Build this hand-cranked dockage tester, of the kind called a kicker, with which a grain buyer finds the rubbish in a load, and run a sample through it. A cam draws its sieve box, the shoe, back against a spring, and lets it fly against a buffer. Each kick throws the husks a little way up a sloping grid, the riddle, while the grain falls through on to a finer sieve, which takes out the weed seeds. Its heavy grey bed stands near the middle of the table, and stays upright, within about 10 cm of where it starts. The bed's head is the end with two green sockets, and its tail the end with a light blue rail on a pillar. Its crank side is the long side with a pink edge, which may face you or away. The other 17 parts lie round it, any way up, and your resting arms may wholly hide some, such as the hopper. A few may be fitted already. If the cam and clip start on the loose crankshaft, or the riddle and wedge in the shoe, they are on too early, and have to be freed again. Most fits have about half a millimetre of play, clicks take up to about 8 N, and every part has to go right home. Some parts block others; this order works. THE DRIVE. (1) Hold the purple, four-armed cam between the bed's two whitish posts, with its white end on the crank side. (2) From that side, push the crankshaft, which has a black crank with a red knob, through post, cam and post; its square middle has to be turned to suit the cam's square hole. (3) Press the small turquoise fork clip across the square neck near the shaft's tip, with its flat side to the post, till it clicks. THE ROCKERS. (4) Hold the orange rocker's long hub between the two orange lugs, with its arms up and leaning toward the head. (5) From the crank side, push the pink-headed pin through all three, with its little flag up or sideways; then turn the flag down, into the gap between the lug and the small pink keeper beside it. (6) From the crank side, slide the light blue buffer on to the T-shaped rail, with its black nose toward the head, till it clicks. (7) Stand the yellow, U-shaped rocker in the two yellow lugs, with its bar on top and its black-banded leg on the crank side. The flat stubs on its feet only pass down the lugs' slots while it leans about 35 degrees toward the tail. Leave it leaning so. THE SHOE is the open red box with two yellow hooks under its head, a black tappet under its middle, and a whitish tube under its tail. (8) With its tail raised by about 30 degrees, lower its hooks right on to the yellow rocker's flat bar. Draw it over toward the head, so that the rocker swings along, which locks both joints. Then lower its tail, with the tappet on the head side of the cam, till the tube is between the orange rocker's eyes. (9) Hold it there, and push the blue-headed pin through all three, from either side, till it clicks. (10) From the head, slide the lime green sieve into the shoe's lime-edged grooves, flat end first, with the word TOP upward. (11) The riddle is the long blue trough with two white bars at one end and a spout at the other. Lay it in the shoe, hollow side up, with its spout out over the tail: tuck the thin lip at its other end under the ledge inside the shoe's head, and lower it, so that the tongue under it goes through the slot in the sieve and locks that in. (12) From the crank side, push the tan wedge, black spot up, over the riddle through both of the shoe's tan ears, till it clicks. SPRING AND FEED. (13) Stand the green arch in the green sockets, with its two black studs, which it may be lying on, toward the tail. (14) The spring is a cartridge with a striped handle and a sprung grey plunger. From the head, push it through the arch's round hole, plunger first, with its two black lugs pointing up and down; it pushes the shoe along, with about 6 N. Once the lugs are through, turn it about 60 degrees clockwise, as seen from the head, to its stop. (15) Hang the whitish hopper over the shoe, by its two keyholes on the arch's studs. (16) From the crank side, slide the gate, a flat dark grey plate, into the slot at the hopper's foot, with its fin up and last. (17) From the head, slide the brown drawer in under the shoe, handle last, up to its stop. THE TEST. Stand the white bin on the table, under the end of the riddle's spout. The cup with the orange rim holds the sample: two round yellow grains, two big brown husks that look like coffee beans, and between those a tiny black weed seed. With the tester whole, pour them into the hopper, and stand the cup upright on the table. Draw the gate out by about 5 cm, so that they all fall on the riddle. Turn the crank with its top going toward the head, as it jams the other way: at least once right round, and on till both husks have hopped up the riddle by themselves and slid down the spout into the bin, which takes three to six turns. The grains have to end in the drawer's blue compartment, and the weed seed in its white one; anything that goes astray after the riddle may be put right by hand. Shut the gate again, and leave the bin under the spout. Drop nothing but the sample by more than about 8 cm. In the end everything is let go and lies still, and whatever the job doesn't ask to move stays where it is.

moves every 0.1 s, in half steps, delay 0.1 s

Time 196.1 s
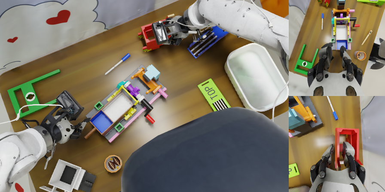C577 R514735360438578493469484594029e596646310 L454708285551571549569501427022e397632185

hold
hold
hold
hold
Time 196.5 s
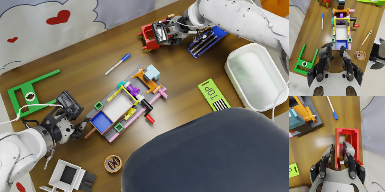C577 R514735360438578493469484594029e596646310 L454708285551571549569501427022e397632185

hold
hold
hold
hold
hold
